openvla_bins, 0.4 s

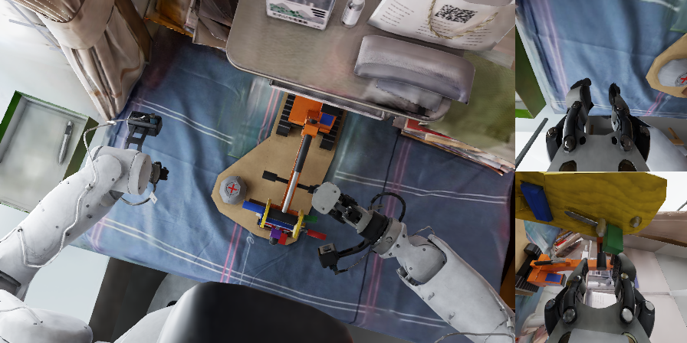R 119 39 950, -84 -54 1, -8 10 -99, 44. L -242 -2 1104, 3 0 100, 98 18 -3, 29. Camera 1192, 0 -16 -99

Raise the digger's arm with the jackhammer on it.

128 128 128 128 128 128 0 128 128 128 128 128 128 63
